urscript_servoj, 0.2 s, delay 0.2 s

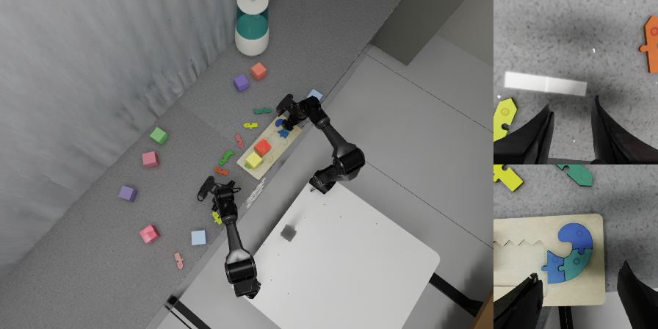R joints -22 80 -66 6 67 -16, 273 -386 91, 29 -2 -96, -7 -100 0, 68. L joints -38 100 -83 7 67 -48, 306 65 62, 23 -3 -97, 7 -100 4, 35. Camera 80 183 1365, 17 -22 -96, -79 -61 0
servoj([-0.3817, 1.3934, -1.1443, 0.1083, 1.1667, -0.2844]) # right
rq_move(78) # right
servoj([-0.6596, 1.7504, -1.4546, 0.1139, 1.1700, -0.8317]) # left
rq_move(165) # left

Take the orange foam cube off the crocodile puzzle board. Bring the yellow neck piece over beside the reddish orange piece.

servoj([-0.1000, 1.3687, -1.1236, 0.0498, 1.1637, 0.0532]) # right
rq_move(80) # right
servoj([-0.5731, 1.6350, -1.2728, 0.0356, 1.1513, -0.5540]) # left
rq_move(162) # left
